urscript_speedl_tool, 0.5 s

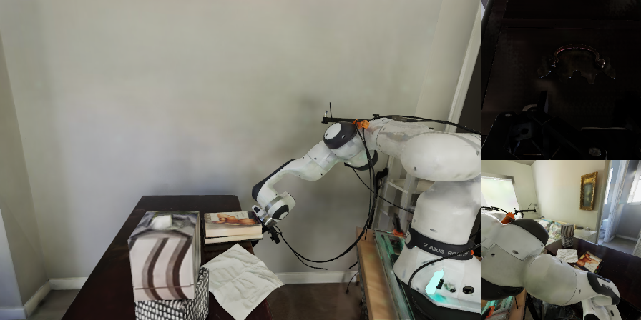R 25 693 975, -69 72 -11, 15 -1 -99, 88. Camera 507, 1 26 96, 100 -5 0

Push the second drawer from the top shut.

speedl(in_tool([-0.002, 0.001, 0.002, -0.01, 0.00, -0.01]), a=5)
rq_move(1)
